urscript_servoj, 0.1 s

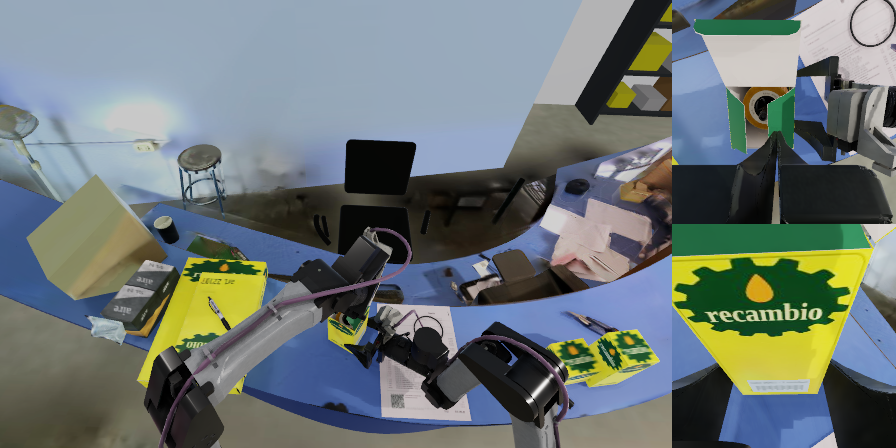R joints 40 119 34 80 -21 -2, 314 27 45, 49 87 -10, 87 -49 -1, 74. L joints -44 98 94 -52 -8 -12, 311 35 194, 50 -28 -82, -48 -88 0, 0. Camera -63 73 885, 66 2 -75, 4 -100 1
servoj([0.6913, 2.0812, 0.5923, 1.3886, -0.3684, -0.0277]) # right
rq_move(38) # right
servoj([-0.7664, 1.7175, 1.6415, -0.9005, -0.1463, -0.2170]) # left
rq_move(255) # left

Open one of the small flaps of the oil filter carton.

servoj([0.6913, 2.0812, 0.5924, 1.3868, -0.3684, -0.0277]) # right
rq_move(155) # right
servoj([-0.7583, 1.6666, 1.4969, -0.8150, -0.1413, -0.2099]) # left
